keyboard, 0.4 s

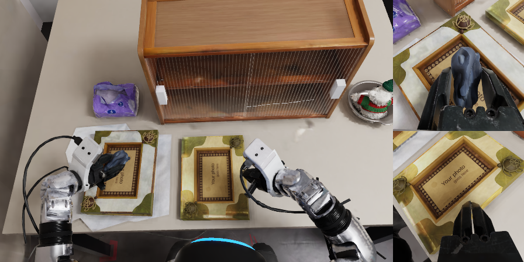R 70 787 276, -56 72 41, 60 2 80, 0. L -247 775 311, 55 59 59, 74 -1 -68, 35. Camera 860, -5 89 45, 100 6 0

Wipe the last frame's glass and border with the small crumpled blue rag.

L> r1 x35
